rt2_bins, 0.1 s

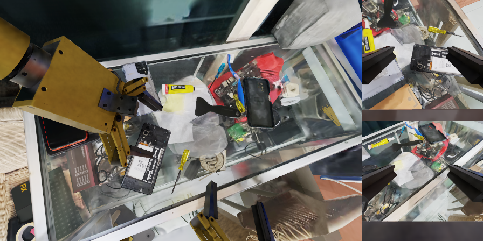R 583 -1 78, 74 26 -63, 30 -95 -5, 91. L 575 202 56, 29 -50 -82, -86 -51 1, 91. Camera 510 159 414, 32 5 -94, 63 -76 18

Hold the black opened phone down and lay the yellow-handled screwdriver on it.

0 123 147 136 130 119 137 0 128 128 128 128 128 128 0
